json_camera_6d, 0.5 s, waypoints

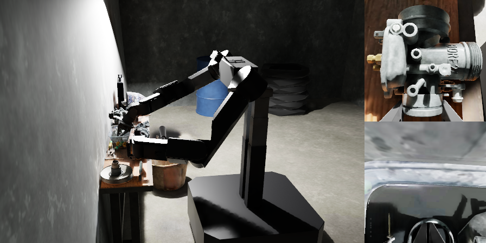R -344 78 2041, -49 84 24, -13 -34 93, 2. L -210 165 1786, -11 43 89, 99 -6 15, 32. Base. Camera 796, 0 -94 -34
{"right": {"position": [-0.344, 0.078, 2.041], "rotation": [-0.861, -0.428, -0.274, -0.128, -0.341, 0.932], "gripper": 0.002}, "left": {"position": [-0.210, 0.165, 1.786], "rotation": [-0.114, -0.899, 0.422, 0.987, -0.056, 0.149], "gripper": 0.032}, "base": [0.000, 0.000, 0.000]}

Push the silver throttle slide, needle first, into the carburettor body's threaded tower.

{"right": {"position": [-0.335, 0.076, 2.033], "rotation": [-0.870, -0.410, -0.275, -0.138, -0.333, 0.933], "gripper": 0.017}, "left": {"position": [-0.210, 0.165, 1.785], "rotation": [-0.114, -0.899, 0.423, 0.987, -0.055, 0.149], "gripper": 0.000}, "base": [0.000, 0.000, 0.000]}
